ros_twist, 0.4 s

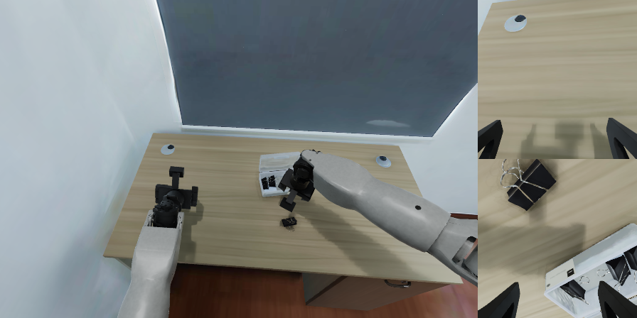R 602 -136 103, 13 -1 -99, 51 86 6, 65. L 607 272 125, 80 6 -60, -2 -99 -13, 89. Base. Camera 158 62 841, 63 0 -77, 0 -100 0

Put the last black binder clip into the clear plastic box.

right_twist: {linear: {x: -0.066, y: 0.005, z: -0.008}, angular: {x: -0.07, y: 0.14, z: 0.70}}
right_gripper: {position: 0.066}
left_twist: {linear: {x: 0.000, y: 0.000, z: 0.000}, angular: {x: 0.00, y: 0.00, z: 0.00}}
left_gripper: {position: 0.089}
cmd_vel: {linear: {x: 0.000, y: 0.000}, angular: {z: 0.000}}
